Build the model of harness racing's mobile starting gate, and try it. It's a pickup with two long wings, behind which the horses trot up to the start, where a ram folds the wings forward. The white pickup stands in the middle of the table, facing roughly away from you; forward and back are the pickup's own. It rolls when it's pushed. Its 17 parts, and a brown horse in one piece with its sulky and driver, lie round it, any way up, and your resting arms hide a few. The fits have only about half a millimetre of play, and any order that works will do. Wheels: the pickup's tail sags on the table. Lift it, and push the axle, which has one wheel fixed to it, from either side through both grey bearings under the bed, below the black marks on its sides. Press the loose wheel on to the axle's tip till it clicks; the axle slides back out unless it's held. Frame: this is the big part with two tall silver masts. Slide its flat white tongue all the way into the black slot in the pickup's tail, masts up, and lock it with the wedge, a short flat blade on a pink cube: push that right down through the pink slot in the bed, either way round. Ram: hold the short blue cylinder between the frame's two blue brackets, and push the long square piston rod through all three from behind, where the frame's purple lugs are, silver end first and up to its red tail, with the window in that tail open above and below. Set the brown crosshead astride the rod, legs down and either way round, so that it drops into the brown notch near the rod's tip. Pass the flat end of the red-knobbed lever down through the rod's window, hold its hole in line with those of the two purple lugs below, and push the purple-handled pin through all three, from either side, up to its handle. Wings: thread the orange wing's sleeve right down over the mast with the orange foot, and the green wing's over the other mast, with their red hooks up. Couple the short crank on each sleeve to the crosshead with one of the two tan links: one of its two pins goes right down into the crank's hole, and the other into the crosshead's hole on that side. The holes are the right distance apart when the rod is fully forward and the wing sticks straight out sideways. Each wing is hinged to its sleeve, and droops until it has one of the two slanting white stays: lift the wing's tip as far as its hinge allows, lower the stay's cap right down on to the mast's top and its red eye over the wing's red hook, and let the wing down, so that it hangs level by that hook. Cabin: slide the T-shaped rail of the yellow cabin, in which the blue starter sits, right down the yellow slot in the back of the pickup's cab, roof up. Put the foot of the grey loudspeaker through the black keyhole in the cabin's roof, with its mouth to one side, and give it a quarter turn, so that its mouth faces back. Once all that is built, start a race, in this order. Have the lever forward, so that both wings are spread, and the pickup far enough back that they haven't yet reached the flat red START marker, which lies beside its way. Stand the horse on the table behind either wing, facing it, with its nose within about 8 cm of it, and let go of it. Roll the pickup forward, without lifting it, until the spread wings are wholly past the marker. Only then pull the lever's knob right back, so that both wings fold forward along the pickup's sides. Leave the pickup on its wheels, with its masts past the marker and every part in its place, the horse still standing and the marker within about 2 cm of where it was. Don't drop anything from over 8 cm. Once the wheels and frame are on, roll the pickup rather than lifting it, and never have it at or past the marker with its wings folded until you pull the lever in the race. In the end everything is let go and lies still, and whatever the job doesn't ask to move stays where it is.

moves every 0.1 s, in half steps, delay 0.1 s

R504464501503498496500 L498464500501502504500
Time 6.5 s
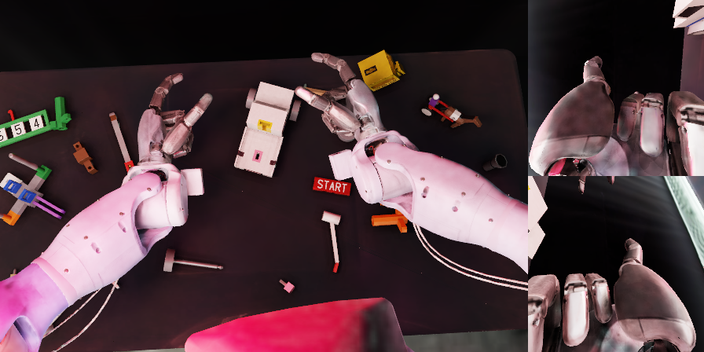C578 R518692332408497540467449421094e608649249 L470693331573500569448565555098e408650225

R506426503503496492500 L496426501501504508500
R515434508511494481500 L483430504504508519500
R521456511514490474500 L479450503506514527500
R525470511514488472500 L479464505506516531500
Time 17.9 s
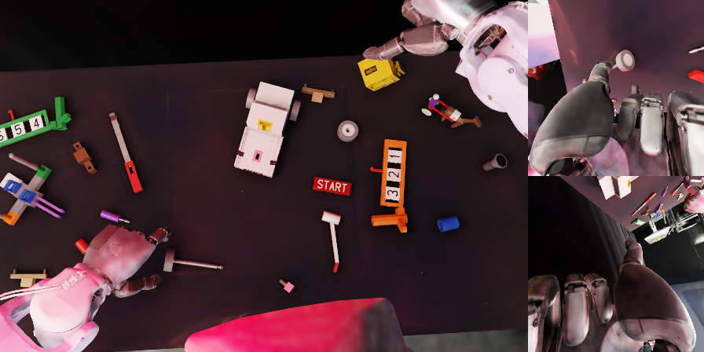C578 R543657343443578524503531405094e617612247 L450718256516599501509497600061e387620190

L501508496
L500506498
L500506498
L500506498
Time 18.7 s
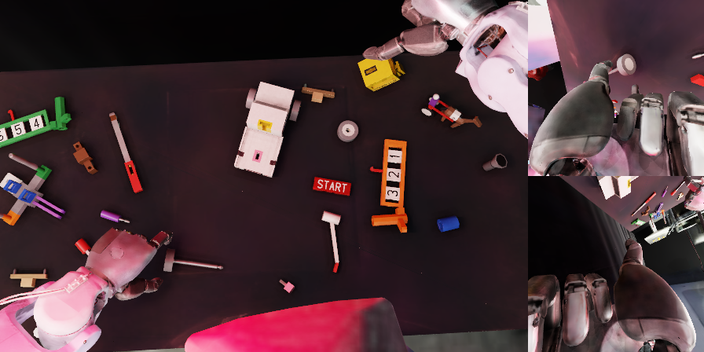C578 R543657343443578524503531405094e617612247 L450720255516599501509498600061e388621192

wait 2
L500508502
L502516502
L502518500
L502516500
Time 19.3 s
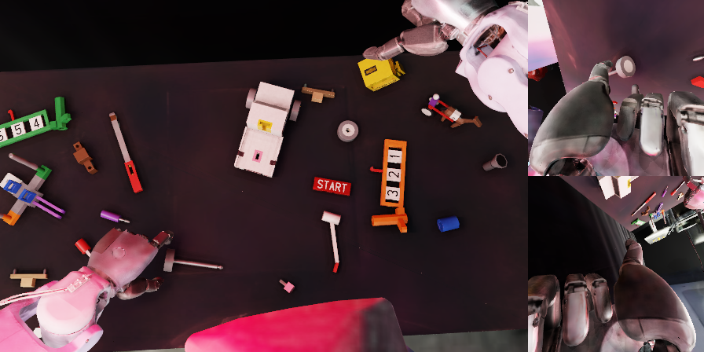C578 R543657343443578524503531405094e617612247 L450723255516599501509497600061e388621194

L502514500
L502512500
L502510500
L500508500
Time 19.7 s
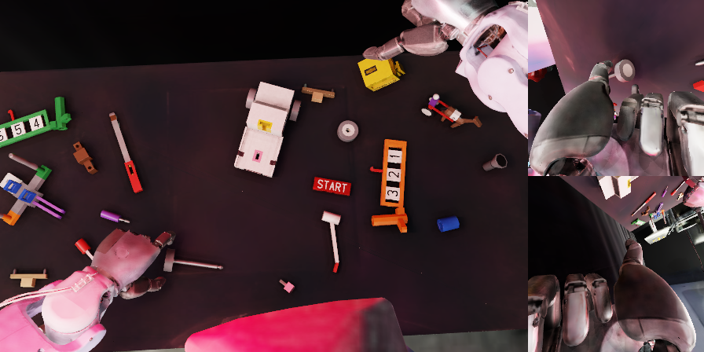C578 R543657343443578524503531405094e617612247 L451726255516599501509497600061e388622198

L500508500500500502500
L502508500
L502508500
L500508500
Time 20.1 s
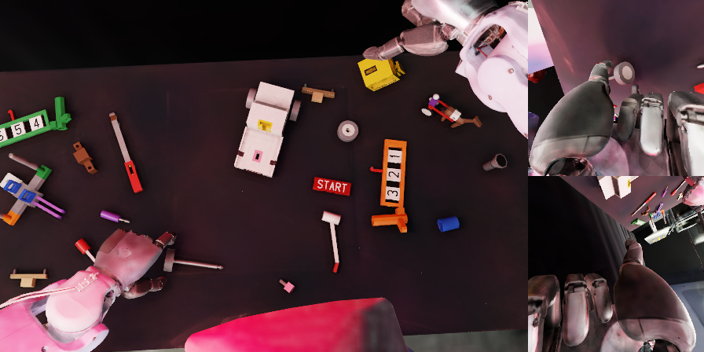C578 R543657343443578524503531405094e617612247 L451727255515599501509498600061e389622200

L500506500
L500506500
L500508500
L502508500
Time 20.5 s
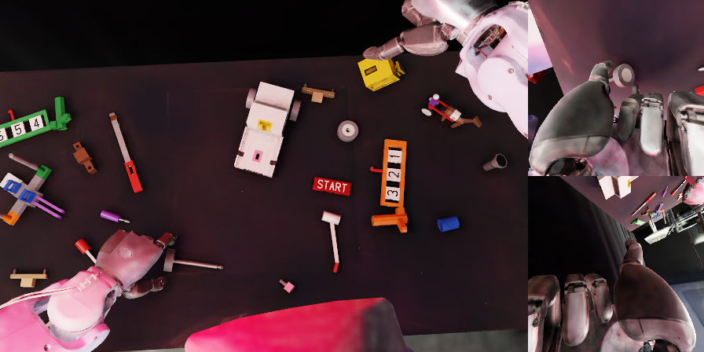C578 R543657343443578524503531405094e617612247 L451729255515599501510497600061e389622201

L502506500
L500506500502500500489
L500506502502500500489
L502506500
